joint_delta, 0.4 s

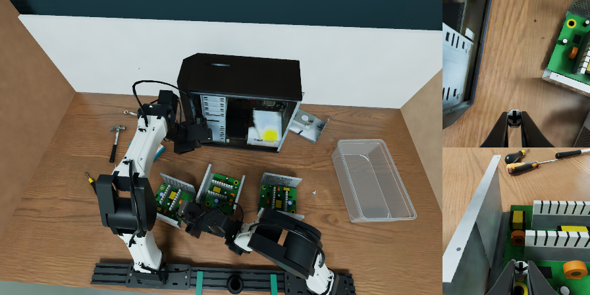R joints 65 122 43 60 -8 -2, 190 207 58, 27 91 -32, 96 -29 0, 10. L joints -3 111 98 -65 29 81, 407 156 179, 17 -48 -86, -99 -11 -13, 10. Camera 6 48 870, 50 3 -87, 6 -100 0

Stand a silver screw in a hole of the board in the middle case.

R501533500524496501495 L500500500500500500494
